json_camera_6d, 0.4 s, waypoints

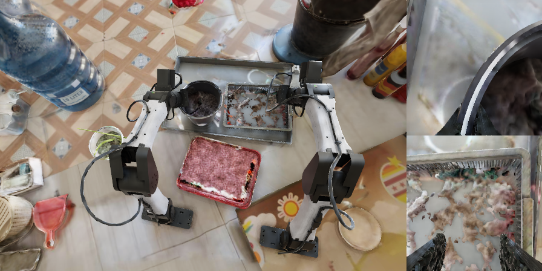R 318 -155 847, -7 -15 99, 99 14 10, 45. L -89 -154 888, 22 -19 96, 97 -7 -24, 9. Camera 891, -9 -34 -94
{"right": {"position": [0.318, -0.155, 0.847], "rotation": [0.153, -0.978, -0.142, 0.985, 0.141, 0.095], "gripper": 0.045}, "left": {"position": [-0.089, -0.154, 0.888], "rotation": [-0.117, -0.979, -0.169, 0.968, -0.074, -0.239], "gripper": 0.009}}

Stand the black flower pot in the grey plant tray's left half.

{"right": {"position": [0.318, -0.155, 0.847], "rotation": [0.153, -0.978, -0.143, 0.986, 0.140, 0.095], "gripper": 0.045}, "left": {"position": [-0.086, -0.174, 0.864], "rotation": [-0.134, -0.963, -0.234, 0.959, -0.066, -0.276], "gripper": 0.000}}
